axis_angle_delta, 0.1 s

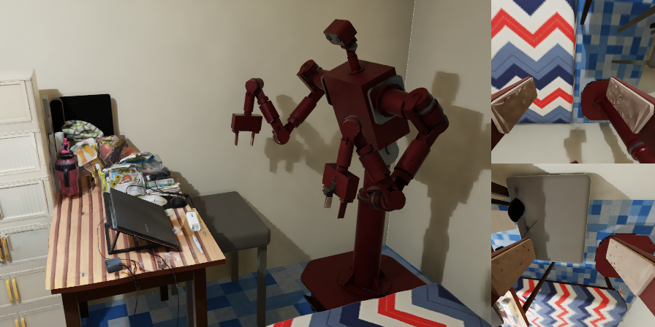R 481 -414 148, 12 -3 -99, -99 0 -12, 74. L 477 408 153, 11 -2 -99, 0 -100 2, 74. Base. Camera 1284 1628 841, -35 -87 -34, -93 37 0

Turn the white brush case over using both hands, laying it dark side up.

right position: 0.0 0.0 0.0; rotation: 0.38 0.51 -0.77 0.1
left rotation: -0.18 0.97 0.16 0.1
base: 0.9 0.3 0.0
